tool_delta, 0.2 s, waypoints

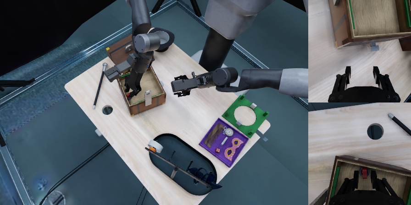R -104 781 436, -34 91 -25, -58 1 81, 25. L 99 813 480, -60 76 26, -19 -45 87, 46. Camera 879, 0 90 45, 100 0 0

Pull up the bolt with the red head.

R498500504500500500499 L517527527500503488501
